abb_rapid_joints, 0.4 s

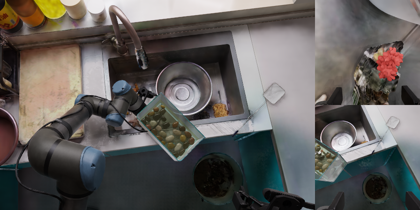R joints -73 -55 -111 -78 83 15, 377 -367 414, 48 0 -88, -1 -100 0, 88. L joints -93 -146 -87 -49 61 15, 620 3 -159, -20 -50 -85, -19 -83 53, 88. Camera 362 -83 1216, 24 5 -97, 21 -98 0
T_ROB_R: MoveAbsJ [-73.3,-54.9,-110.8,-78.1,83.2,15.2], vmax, fine, tool0;
T_ROB_R: g_MoveTo 87.6;
T_ROB_L: MoveAbsJ [-93.1,-145.9,-87.3,-49.4,60.8,14.5], vmax, fine, tool0;
T_ROB_L: g_MoveTo 87.6;

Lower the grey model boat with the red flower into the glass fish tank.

T_ROB_L: MoveAbsJ [-93.6,-145.8,-88.1,-47.2,61.9,13.1], vmax, fine, tool0;
